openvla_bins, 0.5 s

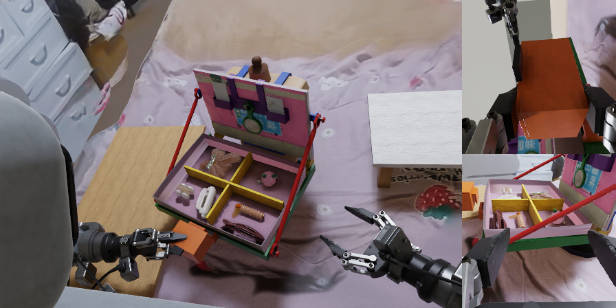R 197 131 667, -60 -33 73, 68 -69 25, 75. L -101 197 794, 98 -11 -18, 21 63 75, 47. Camera 860, -22 -64 -74

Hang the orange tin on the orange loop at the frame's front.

128 128 128 128 128 128 192 128 128 136 126 129 126 7
